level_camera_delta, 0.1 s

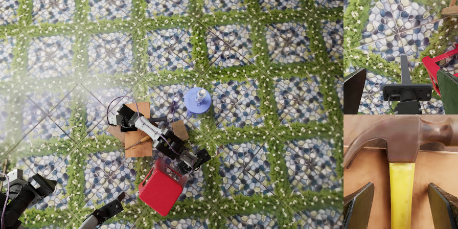R -266 1082 130, -54 84 -7, -14 -1 99, 67. L -568 797 -192, -21 89 41, 87 -2 49, 87. Camera 1483, 0 99 17, 100 0 0

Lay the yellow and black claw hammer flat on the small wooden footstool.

R500500500500500500460 L500500500
